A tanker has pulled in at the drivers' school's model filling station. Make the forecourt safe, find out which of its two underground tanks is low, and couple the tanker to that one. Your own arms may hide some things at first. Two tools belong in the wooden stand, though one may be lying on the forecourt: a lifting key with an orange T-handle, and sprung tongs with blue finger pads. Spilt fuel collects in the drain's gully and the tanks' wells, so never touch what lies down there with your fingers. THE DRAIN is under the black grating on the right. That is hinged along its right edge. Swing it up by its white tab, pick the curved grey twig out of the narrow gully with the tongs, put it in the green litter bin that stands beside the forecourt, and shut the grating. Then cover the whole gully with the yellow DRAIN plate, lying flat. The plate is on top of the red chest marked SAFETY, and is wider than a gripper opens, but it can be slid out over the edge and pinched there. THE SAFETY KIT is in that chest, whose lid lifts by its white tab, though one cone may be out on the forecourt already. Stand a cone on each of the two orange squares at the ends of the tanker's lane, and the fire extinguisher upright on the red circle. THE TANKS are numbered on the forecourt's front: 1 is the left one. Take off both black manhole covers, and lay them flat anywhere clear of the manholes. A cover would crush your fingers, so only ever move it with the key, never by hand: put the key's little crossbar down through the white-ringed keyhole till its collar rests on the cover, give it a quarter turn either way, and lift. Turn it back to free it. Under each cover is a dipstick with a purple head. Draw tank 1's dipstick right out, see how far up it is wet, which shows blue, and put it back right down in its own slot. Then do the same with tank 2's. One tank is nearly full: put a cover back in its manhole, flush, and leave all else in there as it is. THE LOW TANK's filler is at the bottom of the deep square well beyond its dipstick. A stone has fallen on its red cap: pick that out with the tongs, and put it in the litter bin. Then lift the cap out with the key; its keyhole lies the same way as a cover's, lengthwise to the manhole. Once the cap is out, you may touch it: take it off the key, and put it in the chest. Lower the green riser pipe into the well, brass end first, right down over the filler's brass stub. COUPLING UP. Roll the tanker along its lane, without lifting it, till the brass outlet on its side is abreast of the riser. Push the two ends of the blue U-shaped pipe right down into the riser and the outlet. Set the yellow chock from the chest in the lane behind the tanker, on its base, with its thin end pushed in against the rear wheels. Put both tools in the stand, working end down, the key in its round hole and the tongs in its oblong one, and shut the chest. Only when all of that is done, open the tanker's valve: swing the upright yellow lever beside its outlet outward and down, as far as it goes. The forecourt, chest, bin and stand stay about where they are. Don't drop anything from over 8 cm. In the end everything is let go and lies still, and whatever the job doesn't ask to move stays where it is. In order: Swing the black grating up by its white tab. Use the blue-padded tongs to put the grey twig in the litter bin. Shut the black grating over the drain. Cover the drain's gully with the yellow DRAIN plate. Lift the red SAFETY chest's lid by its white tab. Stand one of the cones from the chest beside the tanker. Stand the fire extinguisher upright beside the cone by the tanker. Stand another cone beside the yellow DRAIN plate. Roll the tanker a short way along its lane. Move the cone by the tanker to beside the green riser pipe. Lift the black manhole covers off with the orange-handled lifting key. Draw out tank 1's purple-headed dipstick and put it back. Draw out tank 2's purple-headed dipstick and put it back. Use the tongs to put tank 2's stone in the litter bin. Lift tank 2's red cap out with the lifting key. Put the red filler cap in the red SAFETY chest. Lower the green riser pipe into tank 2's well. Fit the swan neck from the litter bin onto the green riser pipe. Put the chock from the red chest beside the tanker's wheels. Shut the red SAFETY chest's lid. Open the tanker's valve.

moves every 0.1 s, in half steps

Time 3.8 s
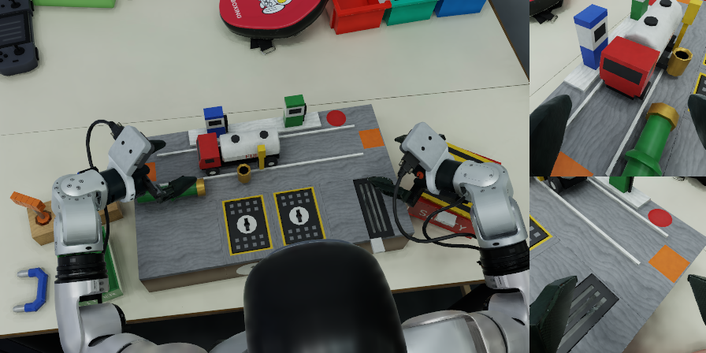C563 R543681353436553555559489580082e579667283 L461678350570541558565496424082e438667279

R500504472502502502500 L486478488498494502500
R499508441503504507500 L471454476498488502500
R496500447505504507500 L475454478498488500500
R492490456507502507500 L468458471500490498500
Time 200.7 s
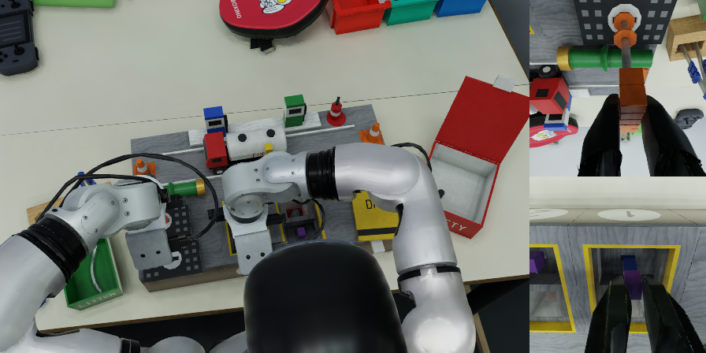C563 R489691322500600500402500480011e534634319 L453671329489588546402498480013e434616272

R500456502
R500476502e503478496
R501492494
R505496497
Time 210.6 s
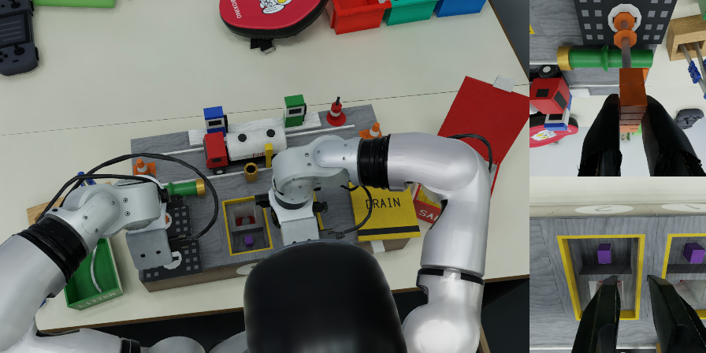C563 R505689326500600500402500482021e549628318 L453671329489588546402498480013e434616272

R520506503
R516508502
R514510502
R518510505
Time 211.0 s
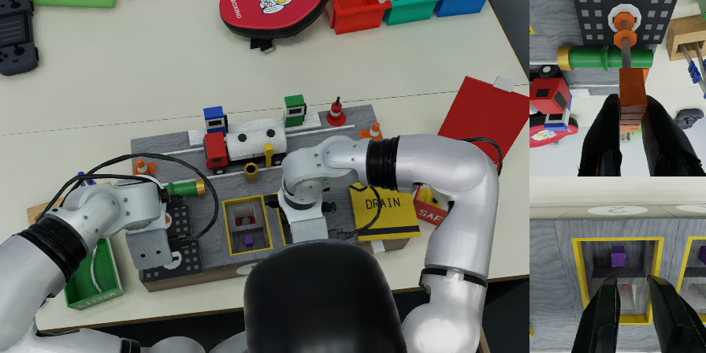C563 R508690327500600500402500482021e551628317 L453671329489588546402498480013e434616272

R512506504
R508508503
R506512501
R508514503502500498500
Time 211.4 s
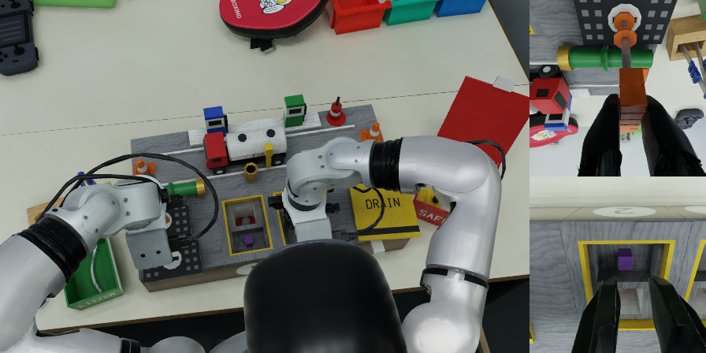C563 R510692327500600500402500481021e552629317 L453671329489588546402498480013e434616272

R508512503
R506508503
R504504501
hold
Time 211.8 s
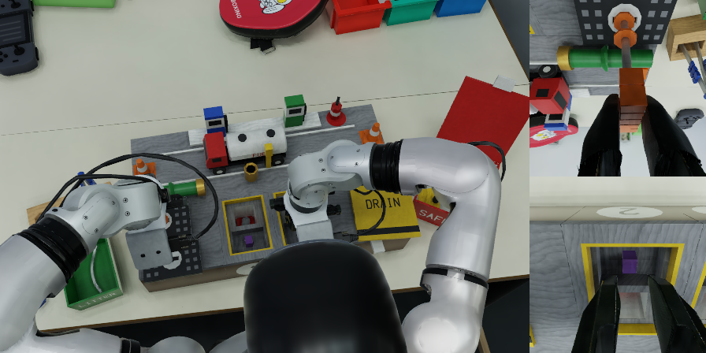C563 R510693327500600501402501481021e552630317 L453671329489588546402498480013e434616272

hold
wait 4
R500512500
R500522500
R500520500
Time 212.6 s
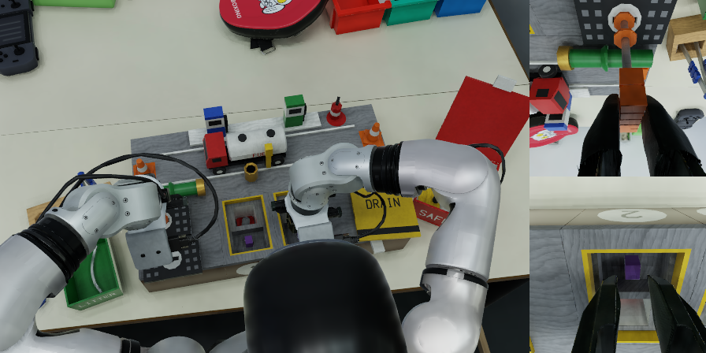C563 R511695327500600500402500482021e553631317 L453671329489588546402498480013e434616272

R498516502
R498516502
R498514502
R498514502
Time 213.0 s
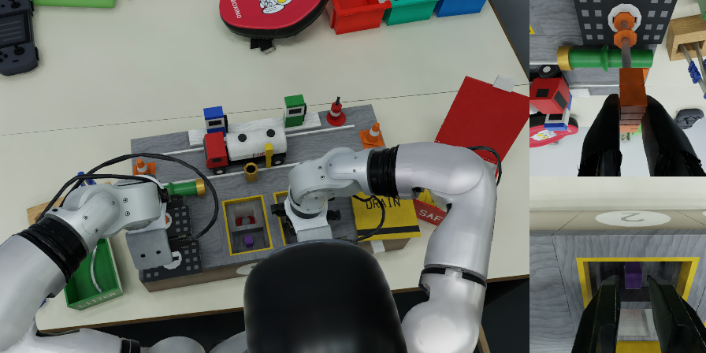C563 R511698327500600500402500482021e552633318 L453671329489588546402498480013e434616272

R498514502
R498516500
R500514502
R498510502
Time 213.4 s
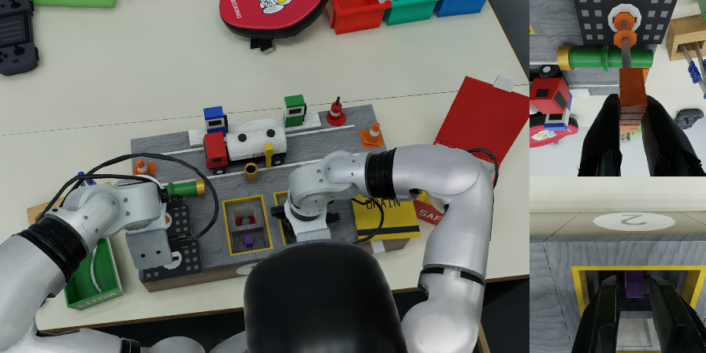C563 R511700327500600500402500482021e552634318 L453671329489588546402498480013e434616272

R498506502
hold
R500502500500500500484
R498500500500500500484
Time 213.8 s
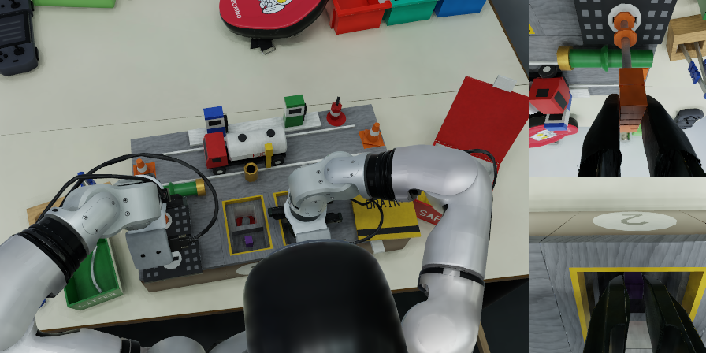C563 R511701327500600500402500482012e552634318 L453671329489588546402498480013e434616272

R498500498500500500493
R498500500500500500495
R498500500500500500495
R500500500500500500495
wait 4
R498480500
R498462498
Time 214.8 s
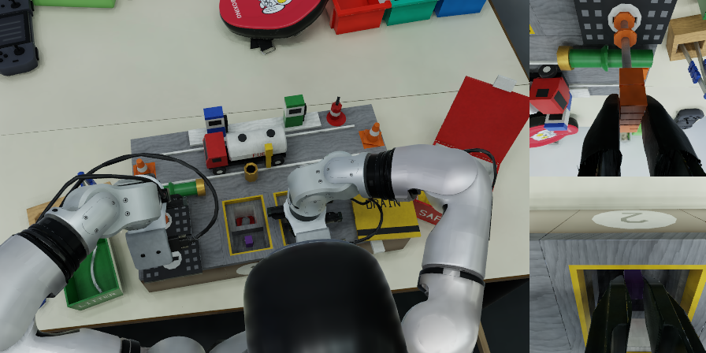C563 R511700327500600501402501481011e552633318 L453671329489588546402498480013e434616272

R500446498
R498440498
R498438498
R498438498
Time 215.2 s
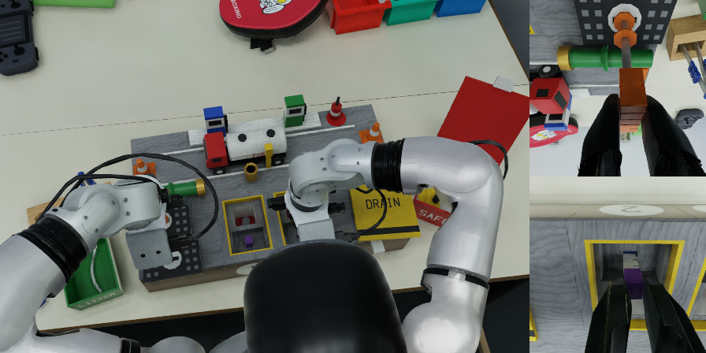C563 R511691327501600502402501481011e553629317 L453671329489588546402498480013e434616272

R498458498
R497478493
R497492492
R497492493
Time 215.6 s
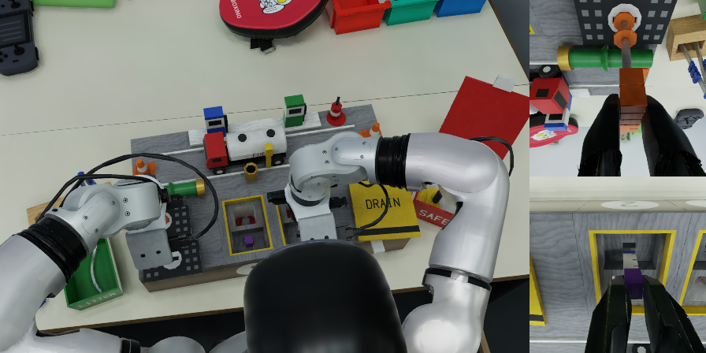C563 R511687327500600502402501481011e553627316 L453671329489588546402498480013e434616272

R497492495
R498494498
R498496498
hold
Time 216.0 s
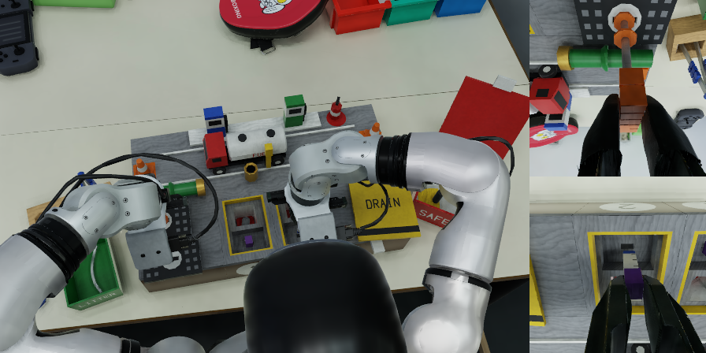C563 R510687327500600501402500482011e553626316 L453671329489588546402498480013e434616272

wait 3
R500506500
R502510500
R502516500
R504520501
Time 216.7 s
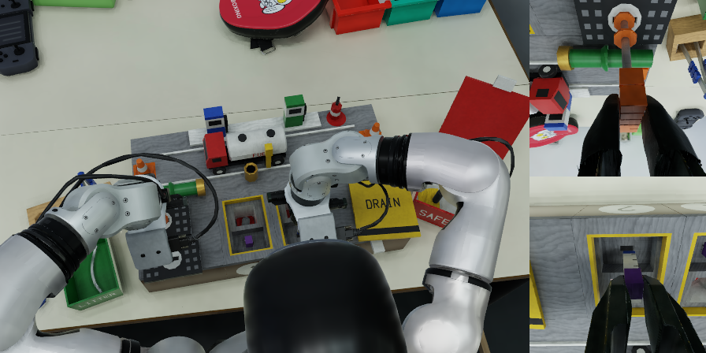C563 R510687327499600500402499483011e553627316 L453671329489588546402498480013e434616272

R504518503
R503512505
R503508505
R503508505
R504508503
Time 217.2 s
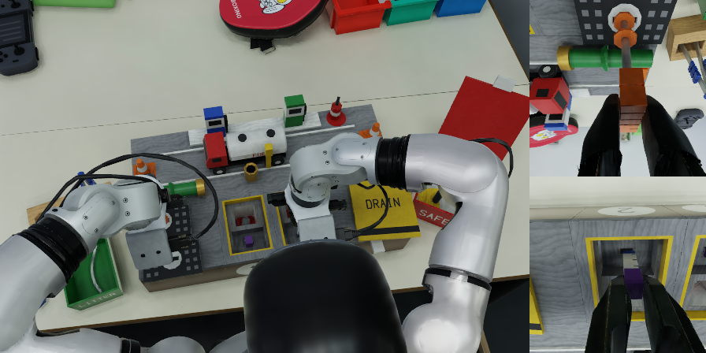C563 R510688327499600499401499483011e553627316 L453671329489588546402498480013e434616272

R504508503
R504504503
hold
hold
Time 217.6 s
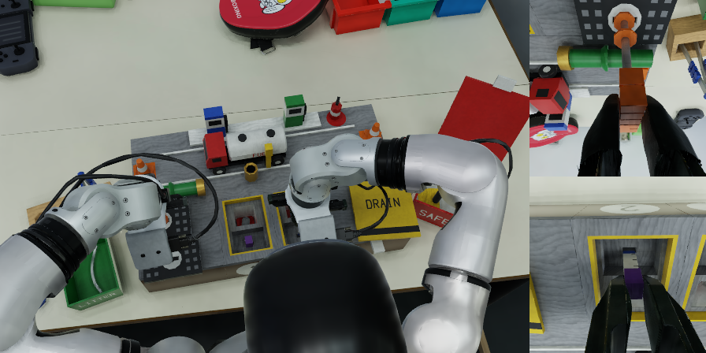C563 R511689327500600501402500482011e553628316 L453671329489588546402498480013e434616272

hold
hold
R498502500
hold
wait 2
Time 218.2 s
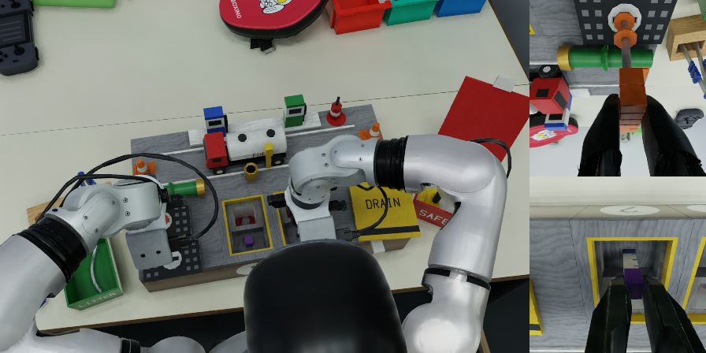C563 R511689327500600500402500482011e553628316 L453671329489588546402498480013e434616272

R500502500
R500506500
R500510500
R498510500
R498510500
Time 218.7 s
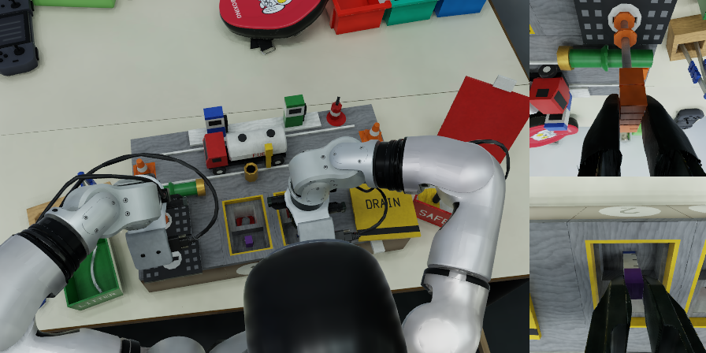C563 R511691327500600500402500482011e553628317 L453671329489588546402498480013e434616272

R500510502
R500506500
hold
hold
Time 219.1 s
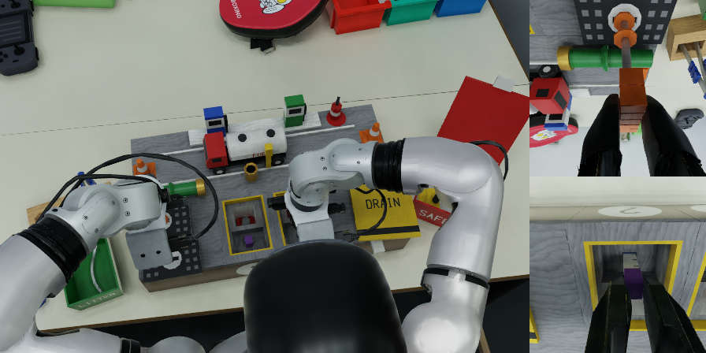C563 R511692327500600501402500482011e553629317 L453671329489588546402498480013e434616272

hold
hold
R500512500
R500524500
R500530502
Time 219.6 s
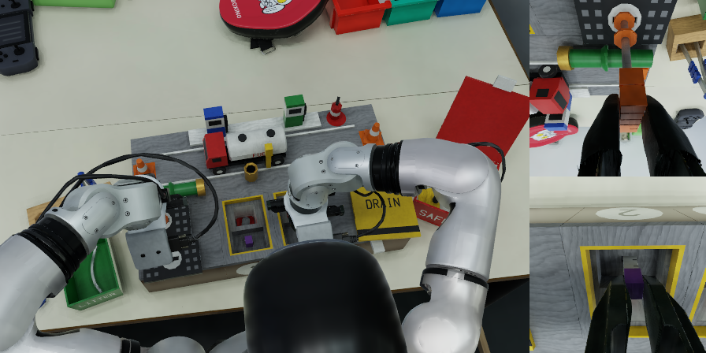C563 R510694327500600500402500482011e552630317 L453671329489588546402498480013e434616272

R502528502
R502522502
R502514502
R500512502
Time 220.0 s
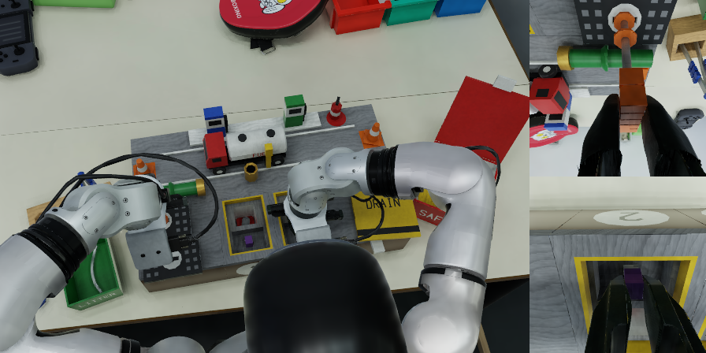C563 R511698327500600500402500482011e552632318 L453671329489588546402498480013e434616272

R500514502
R500516502
R502516500
R502510502
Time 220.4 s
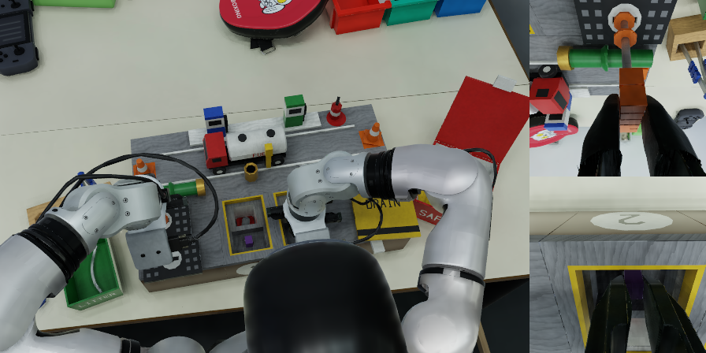C563 R511700327500600500402500482011e551634318 L453671329489588546402498480013e434616272

R502506500
hold
hold
hold
hold
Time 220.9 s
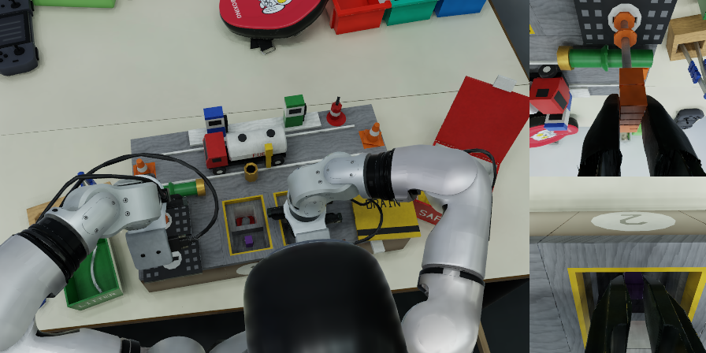C563 R511701327500600501402500482011e551634318 L453671329489588546402498480013e434615272

R500500500500500500514 L502490498
R500500500500500500510 L502480498
R500500500500500500506 L502470498
L497462504
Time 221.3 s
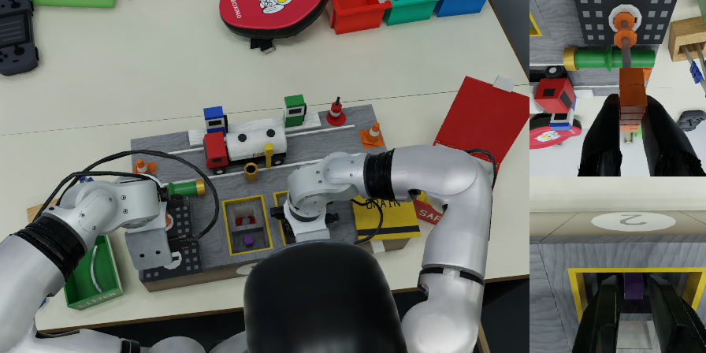C563 R511701327500600501402500482021e551634318 L454669328491589545402499481013e434615272

L509450505502512500490
L522444503502526498490
R500482500 L540448502504538499490
R500466500 L550458501504540499490
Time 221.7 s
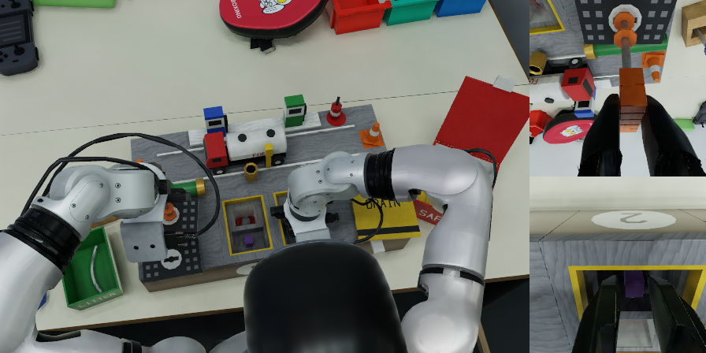C563 R511701327500600501402500482021e552634318 L457662328497589545400500494013e435613271

R498452500 L556468504504542501490
R495448493495502503500 L552472506506540503490
R497452493489516506500 L548478505506540503490
R499454494484530510500 L546484507508540501490
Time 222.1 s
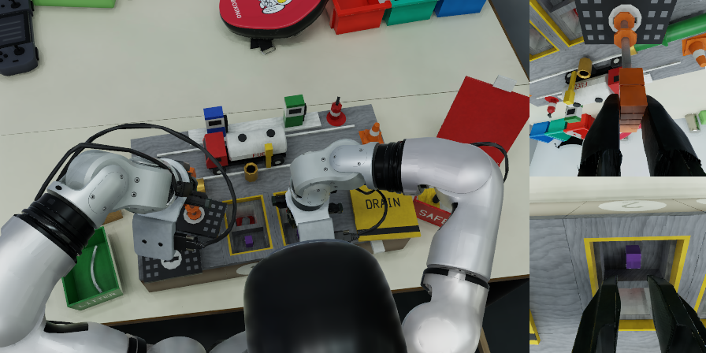C563 R511692328499600501401500486021e553629317 L468660328511589543403501523013e438611274

R499460496482540512500 L541486508508540501490
R499460504484544512500 L539488508508540501490
R501464506484544514519 L533488507508540503490
R501464508484544514519 L531490509508540501490
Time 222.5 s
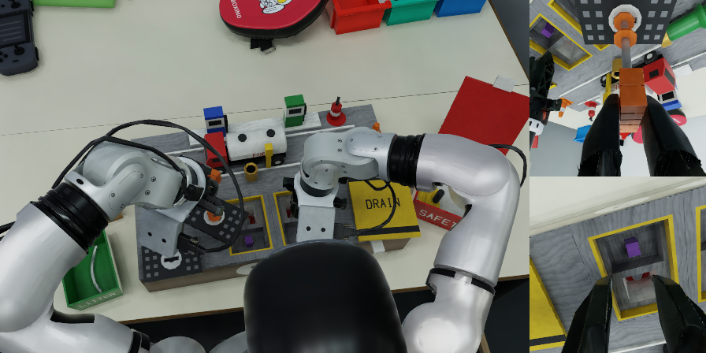C563 R513687329493600494401494510034e557627315 L476660327523589539412502548013e439611278

R501468508484544514510 L529490510508540501490
R499468508484544514500 L527492510510540501490
R501470508484544514500 L527492512510540501490
R501470508484544514500 L527494512510540501490
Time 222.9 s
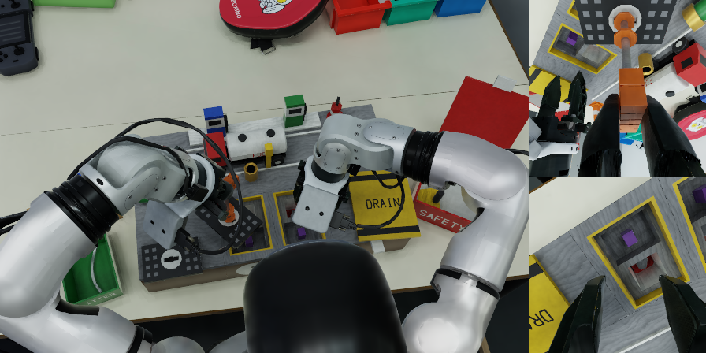C563 R514683331486598489407490536039e560627313 L482661327533589531427503568013e440612281

R501470510484544514500 L527496510510540503490
R501470510484544514500 L525498512512540502490
R501470510484544514500 L523502511512540502490
R501470510484544514500 L519508511510540501490
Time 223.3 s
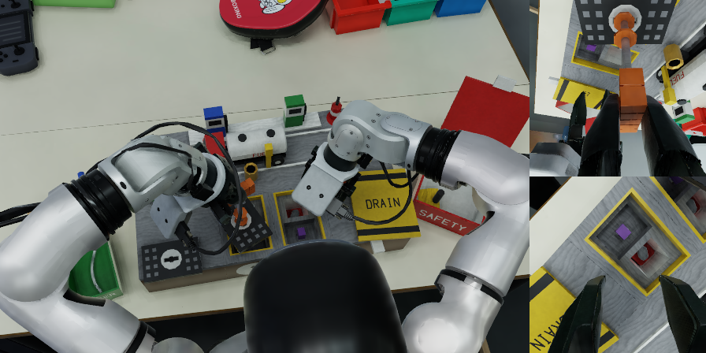C563 R516680333477596486420490559039e563626312 L486664327540589522446503584013e441614285

R500470512484544514500 L514510512512542502490
R500470512485544516500 L506514513512542500490
R500470514485544516500 L502516512512542500490
R500470514485544516500 L498520512510542501490
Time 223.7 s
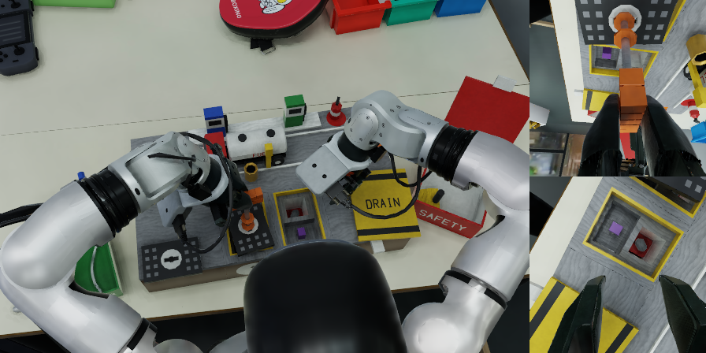C563 R517677335470594485436491576039e565625310 L489668327545588513467503594013e441616287

R498470514485542516500 L496508512510526501490
R502470514486544514500 L496496516510510501490
R500470512486540514500 L496488516510500501490
R500472512488536514500 L496488514508498501490
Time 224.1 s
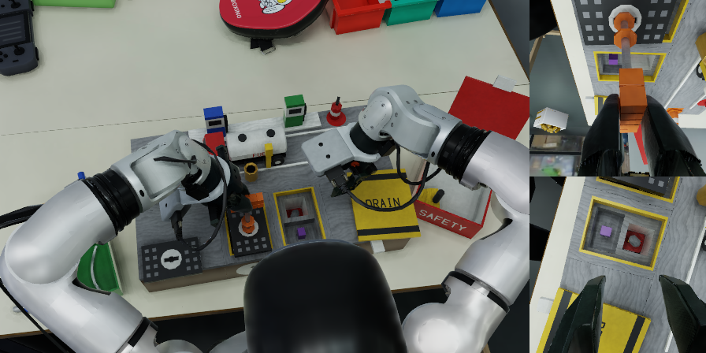C563 R519674337460591487459495591039e567624308 L489671326546588508479502598013e441617288

R499476510490530513500 L496488514508498501490
R499476510490528513500 L496488514508498499490e507480493
R499476510490530513500 L496490512508498499490e509480493
R498476512490530513500 L501494506
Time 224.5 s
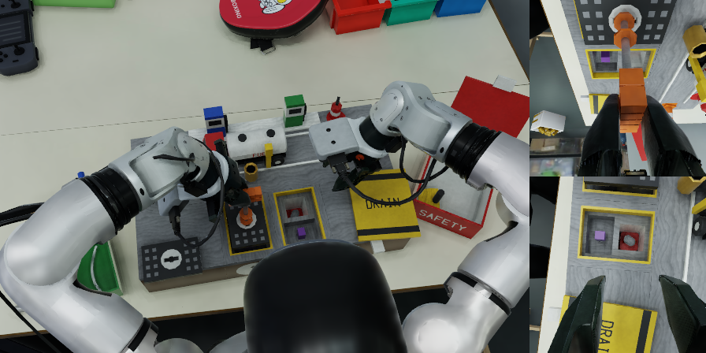C563 R520672339455588489475499597039e568624307 L488669328546588512479498598013e442615288

R495480507495520509500
R493484503497510508500
R494486501499504506500
R492488499499500506500
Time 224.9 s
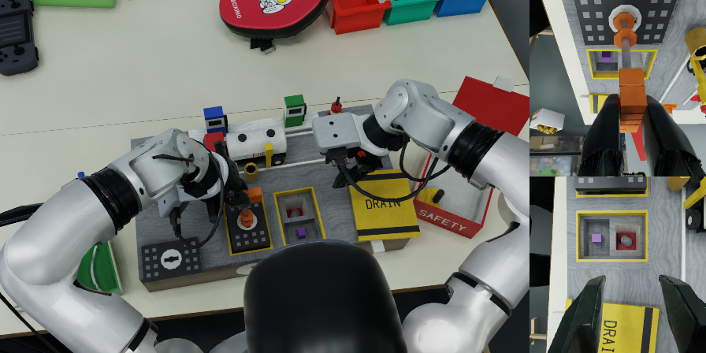C563 R520671340453588491481500598039e569624307 L488670328546588511478499598013e442615288

R492488501
R492488501
R494490501
R494494499
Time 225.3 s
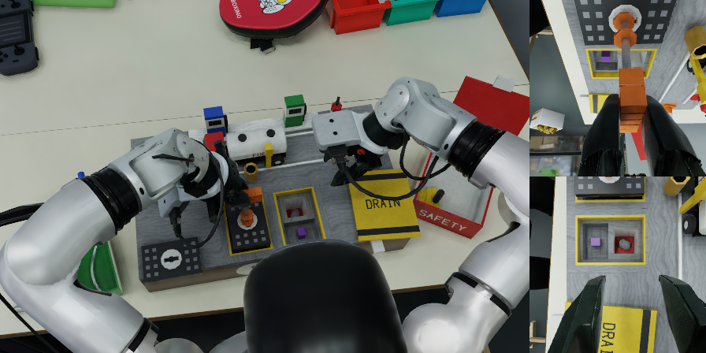C563 R519670340451587491482500598039e569624307 L488669328546588512478499598013e442615287

hold
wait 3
L498502500500502500490
L500502500500504500490
L498506500
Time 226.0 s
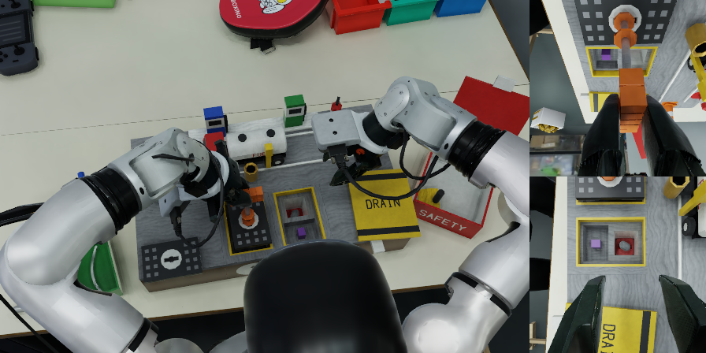C563 R519670340451587491481500598039e569624307 L489669328547588511479499598013e442615287

L498510502
L496512501e508492503
L498514500e510490501
L496510499
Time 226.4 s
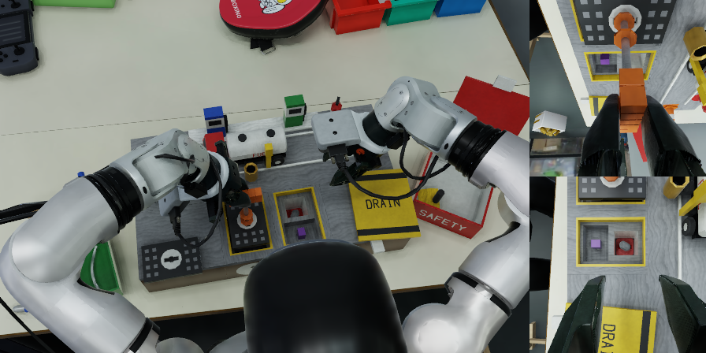C563 R519670340451587491481500598039e569624307 L488671329546588511480498598013e443614288

L500508498
hold
hold
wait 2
L500506498
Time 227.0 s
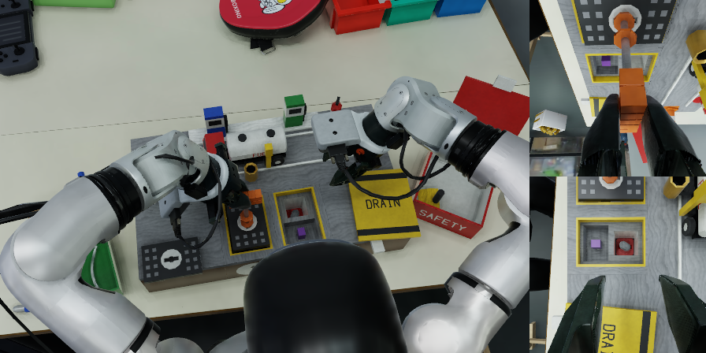C563 R519670340451587491481500598039e569624307 L488671328546588511480498598013e443614288

L500510500
L500514498
L500516498
L500512498498484502490
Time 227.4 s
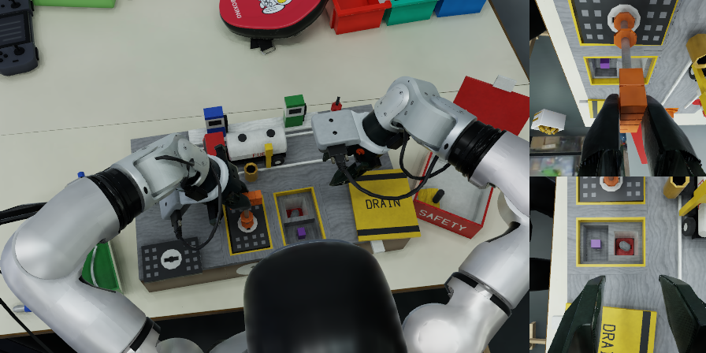C563 R519670340451587491481500598039e569624307 L488673329547588512478498598013e443614288

L500508498498470502490e505486495
L500504498496458499490e505484491
L499504496496454499490
L498504498496452499490
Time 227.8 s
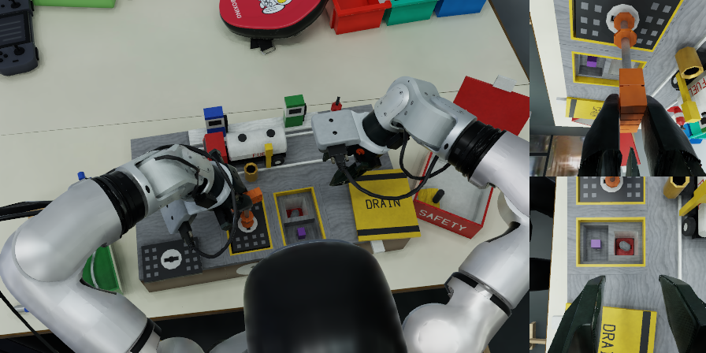C563 R519670340451587491481500598039e569624307 L488674329543588521459498591013e444613287

L498504498496452499490
L498504498496454499490
L501504496498454500490
L500502498498454500490
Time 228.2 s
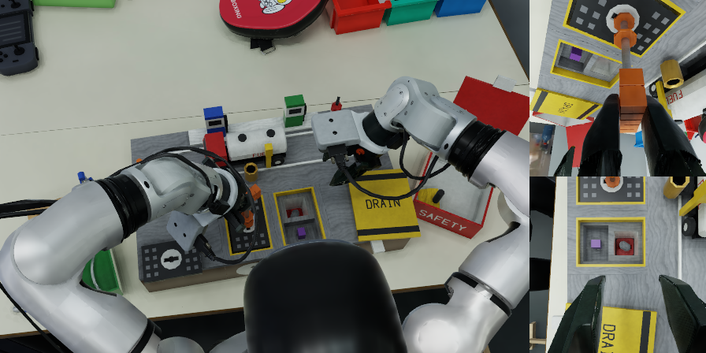C563 R519670340451587491481500598039e569624307 L488674329535588532435499576013e445611287

L498502498498454500490
L498504498498454498490
L498504498498452498490
L498504498498452498490
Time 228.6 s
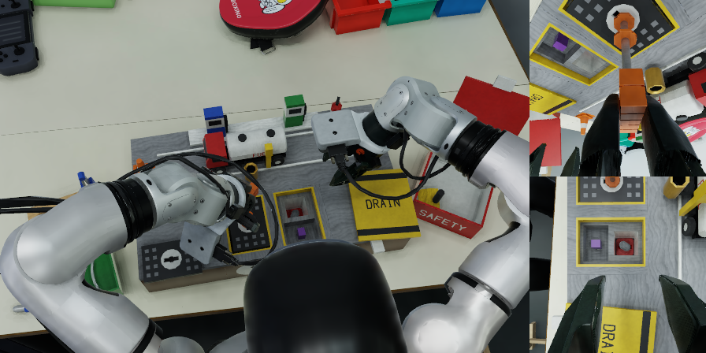C563 R519670340451587491481500598039e569624307 L488674330526588541417499555013e446610287

L498502500496452499490
L498502498496452499490
L498502498498452498490
L498502498498452498490
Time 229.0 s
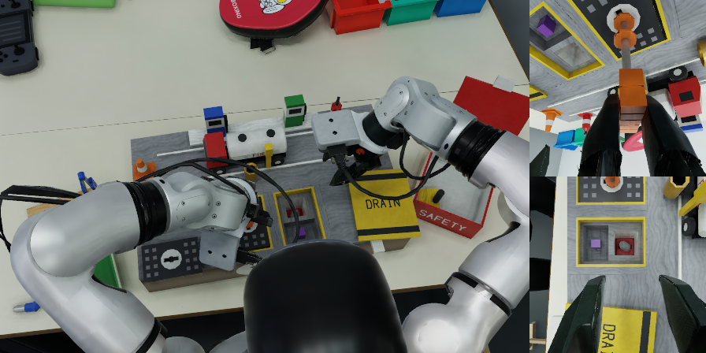C563 R519670340451587491481500598039e569624307 L488674330513588546405498530013e448609288

L496504497498452498490
L496502497498452498490
L498502498498452498490
L498502498498452498490
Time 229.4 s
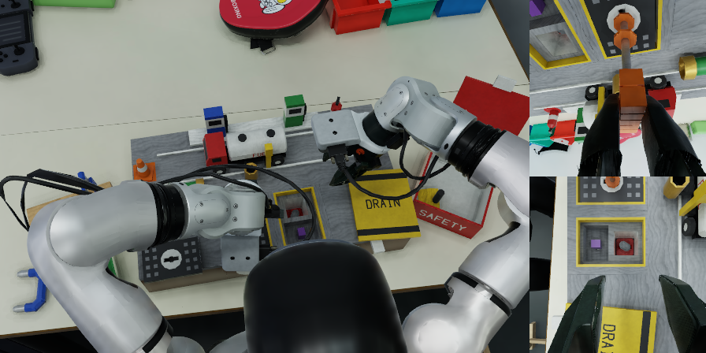C563 R519670340451587491481500598039e569624307 L488674330498588547400498499013e452608291

L498502498498452498490
L498502498498468498490
L498502498498484498490
L498490498
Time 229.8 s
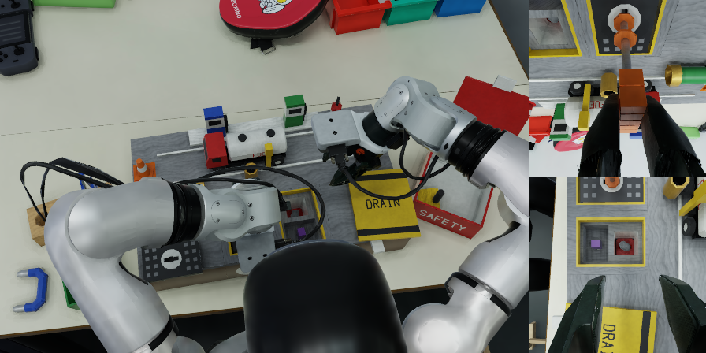C563 R519670340451587491481500598039e569624307 L487673330490588546402499482013e456608292

L500478498
L500468498
L498464498
L498478498
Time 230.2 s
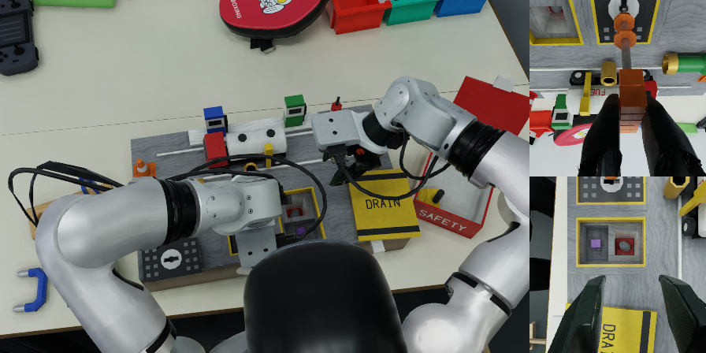C563 R519670340451587491481500598039e569624307 L487668330490588547402499481013e455606290

L498490498
hold
hold
hold
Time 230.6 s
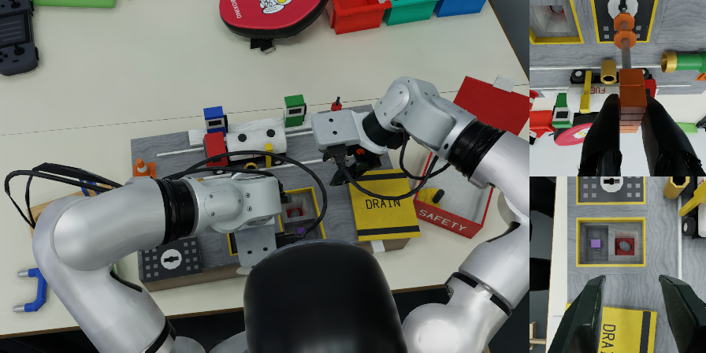C563 R519670340451587491481500598039e569624307 L487667329490588546402499481013e454606289

hold
hold
hold
L500494500
L500488500
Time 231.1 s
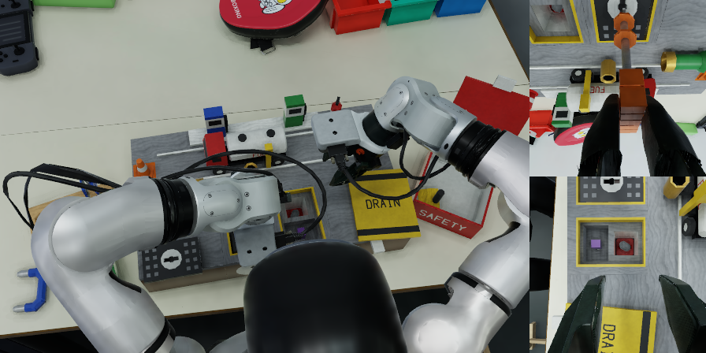C563 R519670340451587491481500598039e569624307 L487667329490588546402499481013e453606288

L478466501
L453450501500498500490
L433458502
L423478501
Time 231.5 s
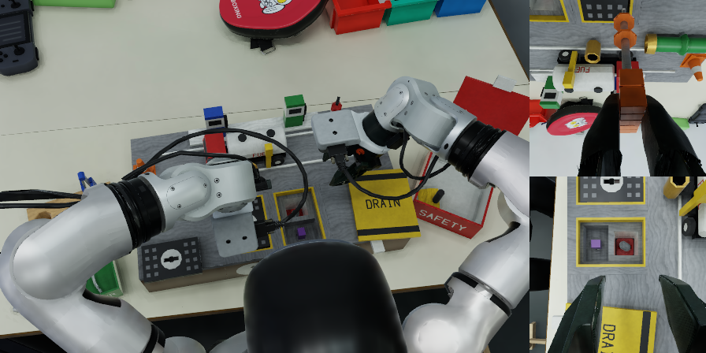C563 R519670340451587491481500598039e569624307 L479659330491588546402501479013e447606282

L417488502497500504490
L441492503
L441498503
L432502506499500506490
